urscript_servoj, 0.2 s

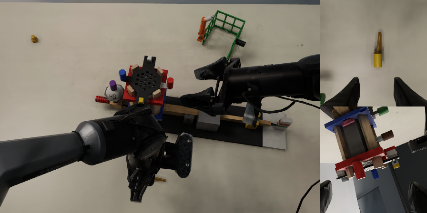R joints 11 91 -47 79 57 84, 293 -56 194, 19 86 -48, -86 38 34, 90. L joints -58 98 -58 0 54 41, 158 45 80, 1 0 -100, -99 16 -1, 40. Camera -4 23 705, 44 -2 -90, -1 -100 1
servoj([0.1971, 1.5960, -0.8265, 1.3860, 0.9926, 1.4576]) # right
rq_move(26) # right
servoj([-1.0151, 1.7028, -1.0150, 0.0079, 0.9477, 0.7185]) # left
rq_move(153) # left

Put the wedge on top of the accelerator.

servoj([0.1961, 1.5864, -0.8200, 1.3965, 0.9856, 1.4620]) # right
rq_move(25) # right
servoj([-1.0085, 1.7105, -1.0064, 0.0007, 0.9446, 0.7119]) # left
